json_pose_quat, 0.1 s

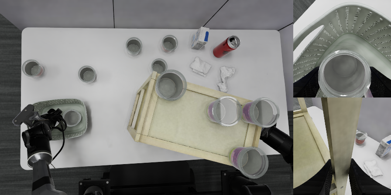R 321 -168 274, 63 65 -42, 72 -69 0, 21. L 292 477 66, 18 19 -97, 72 -70 0, 64. Camera 307 189 935, 8 -11 -99, -2 -99 11
{"right": {"position": [0.321, -0.168, 0.274], "rotation": [0.211, -0.776, -0.330, -0.494], "gripper": 0.021}, "left": {"position": [0.292, 0.477, 0.066], "rotation": [0.052, -0.913, -0.386, -0.120], "gripper": 0.064}}

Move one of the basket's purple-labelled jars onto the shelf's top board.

{"right": {"position": [0.320, -0.168, 0.274], "gripper": 0.016}, "left": {"position": [0.292, 0.476, 0.076], "rotation": [0.051, -0.914, -0.385, -0.119], "gripper": 0.054}}
